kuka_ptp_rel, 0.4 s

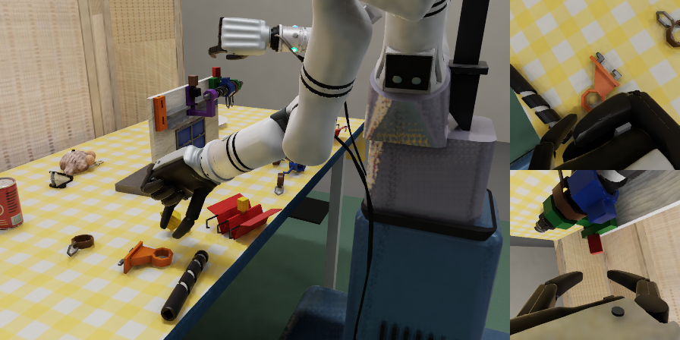R joints 85 -88 -16 -117 -31 110 -93, 462 -123 265, 74 -43 -51, 59 78 20, 28, tips -7 75 133, -6 125 140, -14 89 85, -32 88 81, -51 93 79. L joints -6 -75 -18 -104 74 41 87, 319 352 51, 12 35 -93, 83 -55 -10, 38, tips 13 66 135, 15 126 141, 20 86 84, 37 87 77, 55 94 72. Camera -49 878 391, 36 -86 -35, -92 -39 0

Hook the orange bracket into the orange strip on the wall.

R: GRIP(32.6)
L: PTP_REL {A1 0.53, A2 -0.04, A3 0.43, A4 2.96, A5 6.35, A6 -0.33, A7 -6.71}
L: GRIP(49.0)
L: SET_thumb({thumb_x 0.0, thumb_y -1.0, thumb_z 0.2})
L: SET_index({index_x 0.0, index_y 1.0, index_z 0.2})
